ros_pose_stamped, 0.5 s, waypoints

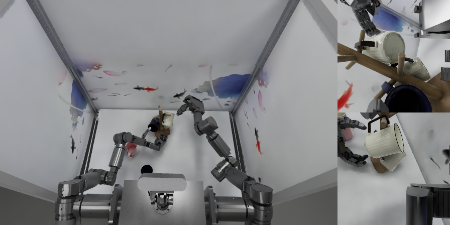R 635 -118 307, -1 64 -77, -75 51 43, 124, tips -62 -27 152, -103 -169 146, -78 -190 142, -6 -90 64. L 544 77 130, 96 -22 16, -10 -83 -55, 103, tips -60 58 143, -83 173 130, -63 202 126, -11 105 32. Camera -106 -17 1418, 54 0 -84, 2 -100 1
right_pose: {position: {x: 0.6346, y: -0.1176, z: 0.3067}, orientation: {x: -0.386, y: 0.859, z: 0.309, w: 0.134}}
right_gripper: {position: 0.1240}
right_thumb: {thumb_x: -0.0615, thumb_y: -0.0273, thumb_z: 0.1523}
right_index: {index_x: -0.1027, index_y: -0.1693, index_z: 0.1461}
right_middle: {middle_x: -0.0783, middle_y: -0.1897, middle_z: 0.1422}
right_ring: {ring_x: -0.0056, ring_y: -0.0900, ring_z: 0.0639}
left_pose: {position: {x: 0.5444, y: 0.0767, z: 0.1302}, orientation: {x: -0.596, y: 0.257, z: -0.747, w: 0.140}}
left_gripper: {position: 0.1032}
left_thumb: {thumb_x: -0.0600, thumb_y: 0.0585, thumb_z: 0.1430}
left_index: {index_x: -0.0831, index_y: 0.1725, index_z: 0.1302}
left_middle: {middle_x: -0.0631, middle_y: 0.2018, middle_z: 0.1264}
left_ring: {ring_x: -0.0110, ring_y: 0.1049, ring_z: 0.0324}

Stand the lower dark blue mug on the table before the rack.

right_pose: {position: {x: 0.6348, y: -0.1178, z: 0.3068}, orientation: {x: -0.386, y: 0.859, z: 0.309, w: 0.134}}
right_thumb: {thumb_x: -0.0619, thumb_y: -0.0269, thumb_z: 0.1524}
right_index: {index_x: -0.1030, index_y: -0.1697, index_z: 0.1460}
right_middle: {middle_x: -0.0786, middle_y: -0.1902, middle_z: 0.1421}
left_pose: {position: {x: 0.5813, y: 0.0951, z: 0.1147}, orientation: {x: -0.493, y: 0.358, z: -0.785, w: 0.113}}
left_gripper: {position: 0.1042}
left_thumb: {thumb_x: -0.0594, thumb_y: 0.0592, thumb_z: 0.1426}
left_index: {index_x: -0.0829, index_y: 0.1723, index_z: 0.1302}
left_middle: {middle_x: -0.0630, middle_y: 0.2016, middle_z: 0.1265}
left_ring: {ring_x: -0.0111, ring_y: 0.1049, ring_z: 0.0323}
